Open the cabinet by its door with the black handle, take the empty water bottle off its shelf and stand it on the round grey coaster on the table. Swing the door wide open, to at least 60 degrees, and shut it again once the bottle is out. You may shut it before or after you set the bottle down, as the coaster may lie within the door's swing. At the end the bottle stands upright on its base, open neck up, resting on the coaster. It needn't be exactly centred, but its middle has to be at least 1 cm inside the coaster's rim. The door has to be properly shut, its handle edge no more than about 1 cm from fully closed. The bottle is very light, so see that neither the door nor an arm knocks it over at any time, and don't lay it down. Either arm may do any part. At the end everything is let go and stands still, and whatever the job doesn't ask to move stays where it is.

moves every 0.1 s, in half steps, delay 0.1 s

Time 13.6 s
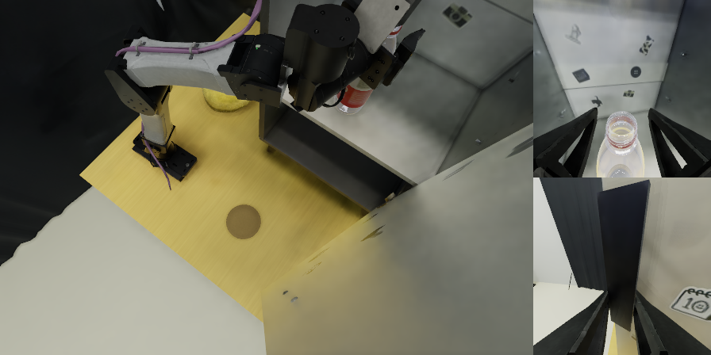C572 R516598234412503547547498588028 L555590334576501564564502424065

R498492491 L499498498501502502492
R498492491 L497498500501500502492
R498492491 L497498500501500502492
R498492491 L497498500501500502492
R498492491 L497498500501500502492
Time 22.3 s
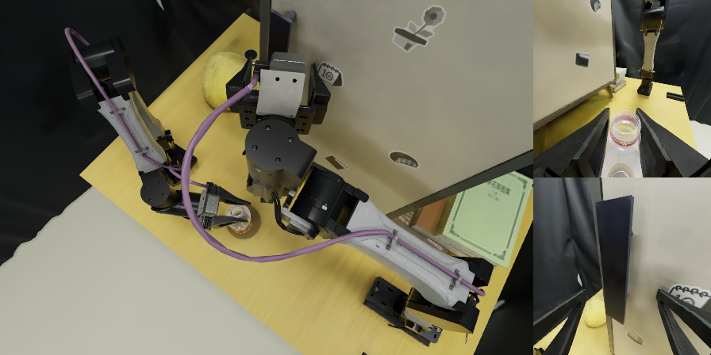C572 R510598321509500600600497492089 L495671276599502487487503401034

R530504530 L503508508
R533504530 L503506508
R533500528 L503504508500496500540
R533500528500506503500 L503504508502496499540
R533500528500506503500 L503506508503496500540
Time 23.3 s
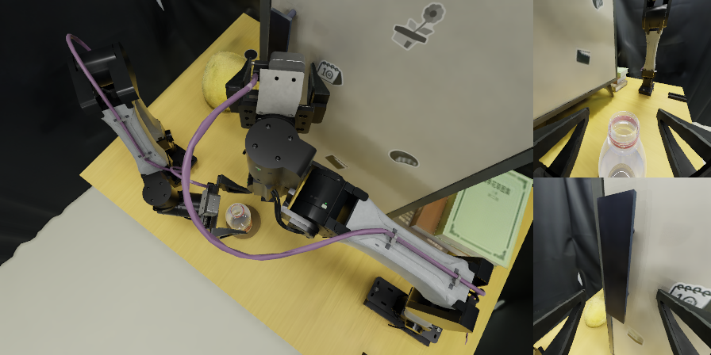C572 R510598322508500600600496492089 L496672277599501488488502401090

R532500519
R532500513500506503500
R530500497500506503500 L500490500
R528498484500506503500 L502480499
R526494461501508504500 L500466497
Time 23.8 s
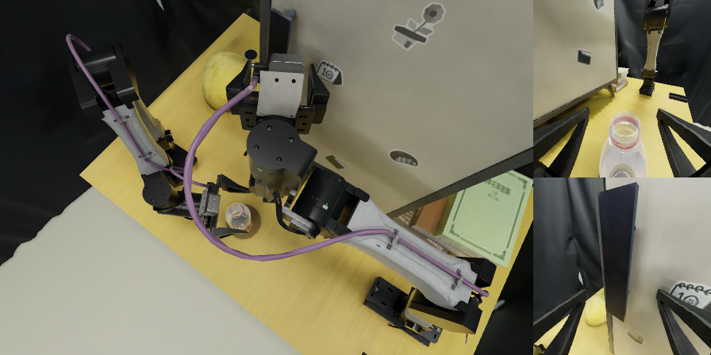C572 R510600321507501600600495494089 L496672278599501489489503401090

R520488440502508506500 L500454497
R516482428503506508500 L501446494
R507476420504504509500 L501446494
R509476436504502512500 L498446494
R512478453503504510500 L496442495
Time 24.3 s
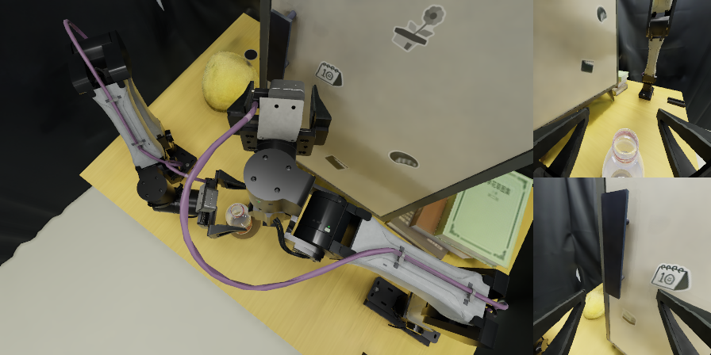C572 R510600311509501600599493491089 L496663278599500489489501401090

R515482474502504509500 L493444498
R514486482503504508500 L492450499
R511486484503502508500 L492470496507502502500
R509486486503500508500 L494484495505502504500
R509484486502500506500 L495492494
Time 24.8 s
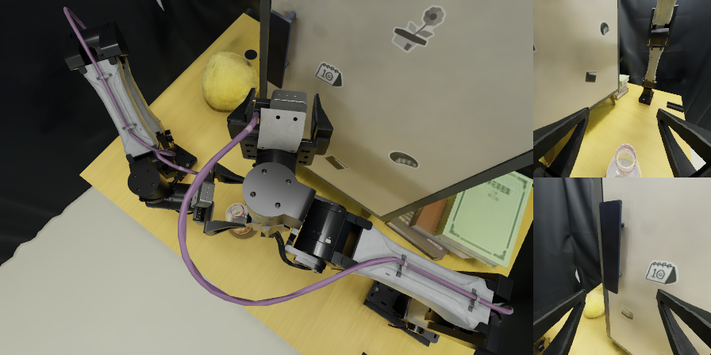C572 R511600310511501599599494489089 L495656278600501490490502401090

R509484486502500506500 L495488494
R508484487502500506500 L497482492
R506490491 L497480492
R502496496 L496480495
L499488498
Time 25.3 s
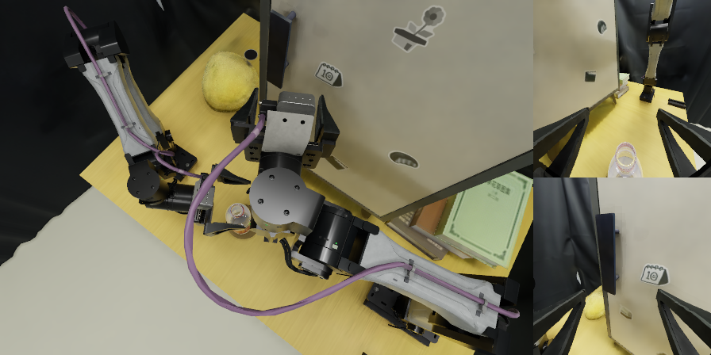C572 R513597308511500599599497489089 L495655278599501490490504401090

R496506501 L499496498
R496506501
R496506501
R497504502
R497504502
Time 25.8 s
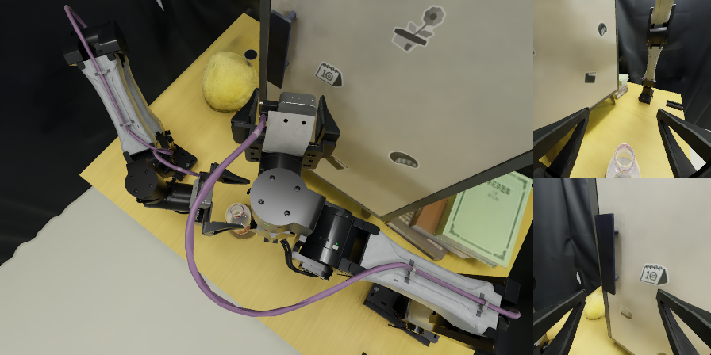C572 R513598308511500599599497489089 L495655278599501489489502401090

R497504502
R498502501
hold
hold
hold
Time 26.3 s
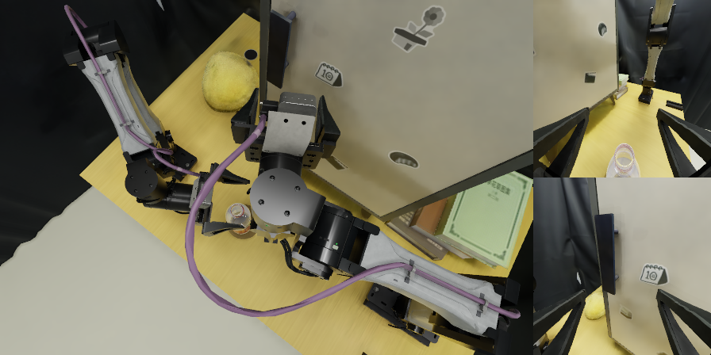C572 R513598308511500599599498489089 L495655278599501489489502401090

hold
hold
hold
hold
hold
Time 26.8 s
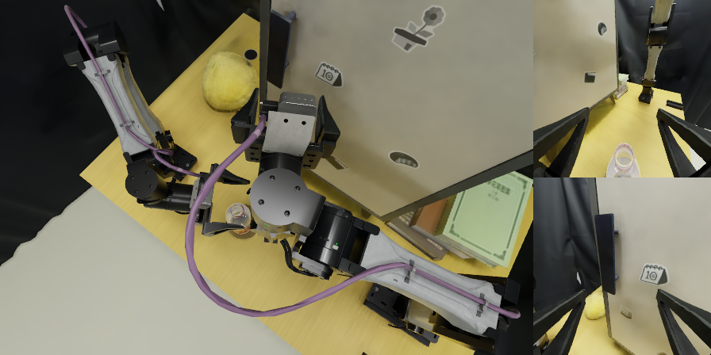C572 R513598308511500599599498489089 L495655278599501489489503401090

hold
R498502501
done
